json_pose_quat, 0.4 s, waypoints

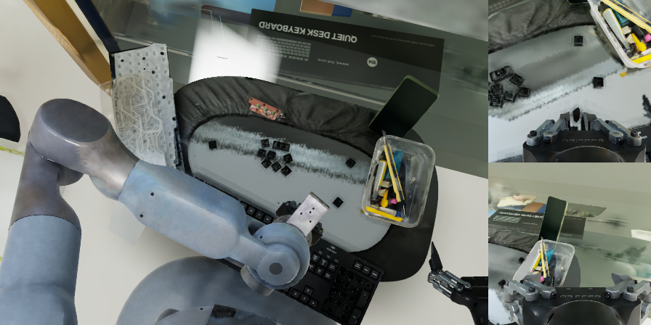R 300 -342 161, 79 19 -59, 24 -97 2, 103. L 306 -84 14, 36 -18 -91, -45 -89 0, 22. Camera 179 16 1095, 18 4 -98, 24 -97 0
{"right": {"position": [0.300, -0.342, 0.161], "rotation": [0.048, -0.884, -0.113, -0.452], "gripper": 0.103}, "left": {"position": [0.306, -0.084, 0.014], "rotation": [0.048, 0.952, -0.226, 0.201], "gripper": 0.022}}

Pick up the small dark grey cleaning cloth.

{"left": {"position": [0.306, -0.085, 0.009], "gripper": 0.021}}
